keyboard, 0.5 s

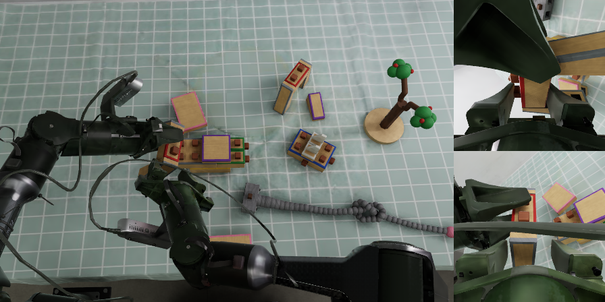R -109 666 232, -31 53 79, 78 61 -11, 56. L -107 653 294, 75 61 27, -64 77 3, 42. Camera 856, 0 93 38, 100 0 0

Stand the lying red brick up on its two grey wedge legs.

R> a1 s1 q1 x4 L> x42
